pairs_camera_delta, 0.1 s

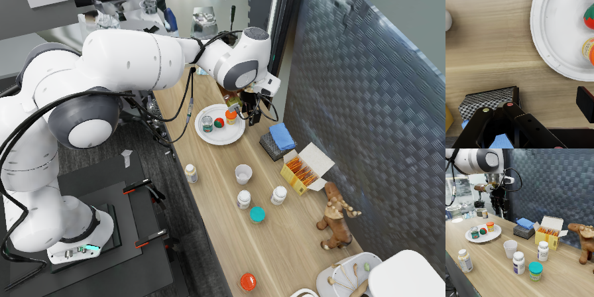R 95 -117 932, 1 54 84, -32 -80 51, 67. Camera 873, 0 -52 -85

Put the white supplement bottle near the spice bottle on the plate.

position x=+6 y=+35 z=-24 rotation rx=+1.2 ry=+0.1 rz=+1.1 grip=+11
